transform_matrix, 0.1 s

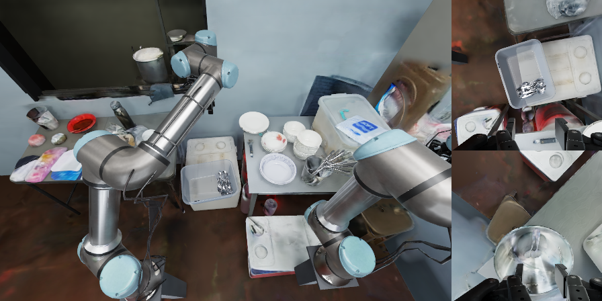R 316 -873 295, 16 -20 -97, 76 65 0, 42. L 628 72 388, 0 0 -100, 99 -17 0, 52. Camera -97 50 971, 62 -3 -78, -7 -100 -1
right matrix: -0.624 0.764 0.164 0.316 0.738 0.646 -0.197 -0.873 -0.257 -0.002 -0.966 0.295; gripper: 0.042
left matrix: 0.172 0.985 -0.002 0.628 0.985 -0.172 0.002 0.072 0.002 -0.002 -1.000 0.388; gripper: 0.052

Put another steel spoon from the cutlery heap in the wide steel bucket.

right matrix: -0.624 0.764 0.166 0.311 0.738 0.645 -0.198 -0.870 -0.258 -0.002 -0.966 0.315
left matrix: 0.172 0.985 -0.003 0.628 0.985 -0.172 0.002 0.072 0.002 -0.004 -1.000 0.388
